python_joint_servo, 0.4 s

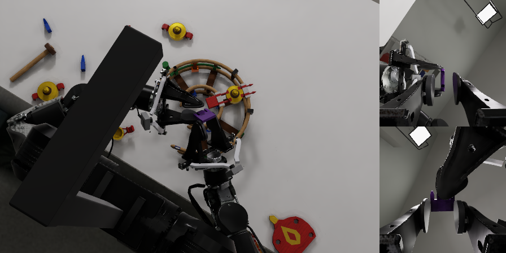R joints 1 26 -54 86 32 22 67, 236 -23 260, 58 47 66, -81 37 46, 37. L joints -6 -34 31 106 25 -20 -39, 245 3 257, 28 -95 15, 58 29 76, 29. Camera 38 -107 1193, 18 11 -98, 53 -85 0
right.servo_j([0.014, 0.453, -0.946, 1.497, 0.566, 0.385, 1.176])
right.gripper.move(0.037)
left.servo_j([-0.112, -0.600, 0.549, 1.850, 0.436, -0.354, -0.688])
left.gripper.move(0.029)

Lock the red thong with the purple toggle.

right.gripper.move(0.000)
left.servo_j([-0.120, -0.587, 0.554, 1.853, 0.438, -0.358, -0.676])
left.gripper.move(0.000)
